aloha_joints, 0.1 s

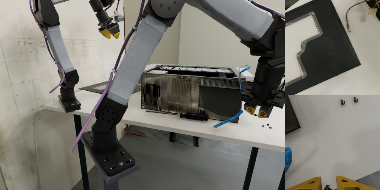R joints -32 118 89 -43 -24 -38, 422 -416 86, 45 19 -87, 20 -97 -11, 9. L joints 12 77 99 -84 6 12, 272 272 326, 47 0 -88, -2 -100 -1, 93. Camera -134 -599 289, 54 78 -30, 82 -57 0
[0.211, 1.341, 1.723, -1.472, 0.101, 0.210, 1.00, -0.556, 2.062, 1.558, -0.757, -0.412, -0.660, 0.10]

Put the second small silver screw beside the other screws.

[0.211, 1.341, 1.723, -1.472, 0.101, 0.210, 1.00, -0.569, 2.281, 1.780, -0.778, -0.568, -0.807, 0.06]
